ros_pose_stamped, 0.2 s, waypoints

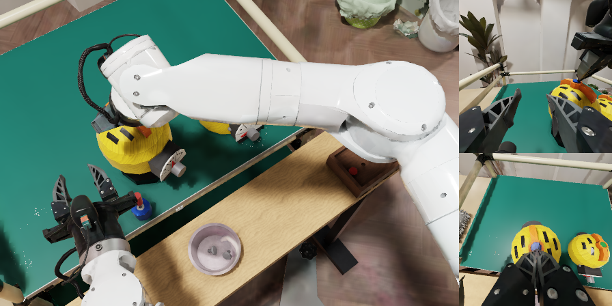R 606 24 241, 47 7 -88, 14 -99 0, 0. L 536 153 236, 97 -12 -21, -12 -99 -1, 44. Camera 141 101 964, 36 -23 -90, -54 -84 0
right_pose: {position: {x: 0.6063, y: 0.0238, z: 0.2414}, orientation: {x: -0.968, y: -0.066, z: -0.241, w: 0.018}}
right_gripper: {position: 0.0000}
left_pose: {position: {x: 0.5357, y: 0.1526, z: 0.2359}, orientation: {x: 0.775, y: -0.048, z: 0.629, w: 0.036}}
left_gripper: {position: 0.0442}

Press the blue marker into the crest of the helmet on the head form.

right_pose: {position: {x: 0.6063, y: 0.0238, z: 0.2464}, orientation: {x: -0.969, y: -0.064, z: -0.238, w: 0.016}}
left_pose: {position: {x: 0.5352, y: 0.1519, z: 0.2361}, orientation: {x: 0.775, y: -0.048, z: 0.629, w: 0.036}}
left_gripper: {position: 0.0445}
